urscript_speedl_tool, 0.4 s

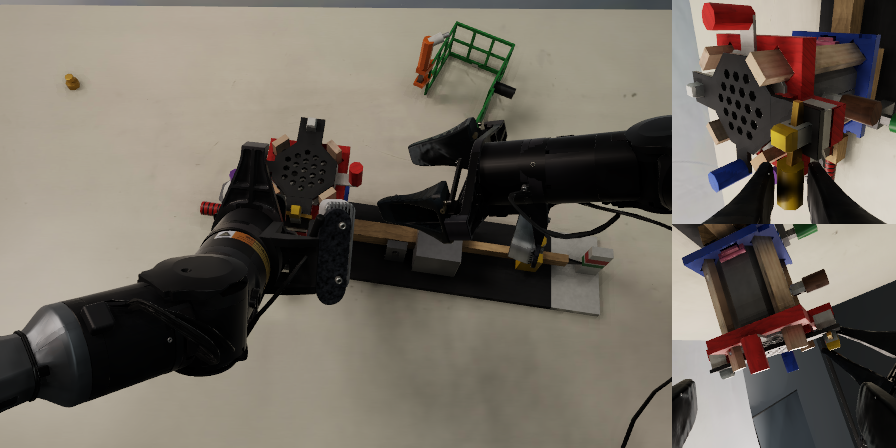R 76 509 299, -86 47 20, -38 -34 -86, 90. L -62 535 277, 9 71 70, -9 71 -70, 20. Camera 705, 1 90 44, 100 -1 0

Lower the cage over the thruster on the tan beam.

speedl(in_tool([0.052, -0.068, -0.017, 0.20, 0.28, -0.46]), a=5) # right
rq_move(150) # right
speedl(in_tool([-0.023, -0.003, -0.042, 0.00, 0.00, -0.04]), a=5) # left
rq_move(183) # left
